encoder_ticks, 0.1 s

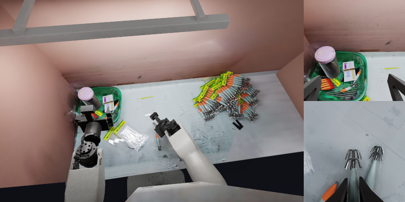R joints 8 -4 21 80 24 -43 26, 431 -24 53, 32 28 -91, 65 -76 0, 16. L joints -32 3 4 -126 3 27 -1, 436 258 370, 92 4 -39, 4 -100 -2, 90. Torso joints -49. Base. Head -6 66. Camera 167 52 977, 44 -5 -90, -8 -100 1
2138,2004,2286,2964,2319,1560,2340,16,1683,2081,2088,615,2084,2353,2038,90,-49,0,0,2048,1985,2799

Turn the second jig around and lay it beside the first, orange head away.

2124,1959,2339,2967,2334,1581,2410,1,1683,2081,2088,615,2084,2353,2038,89,-49,0,0,2048,1985,2799
